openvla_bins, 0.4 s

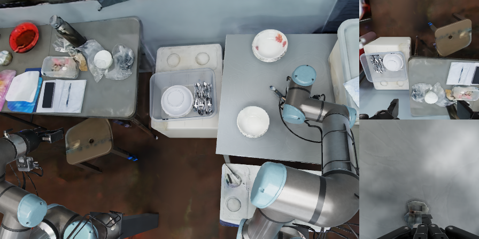R 483 -66 1264, 19 28 94, -79 61 -2, 0. L -460 38 1033, 19 -24 95, -98 -1 20, 88. Camera 1313, -19 -27 -94

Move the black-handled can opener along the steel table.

121 113 133 127 127 127 121 128 128 128 128 128 128 255
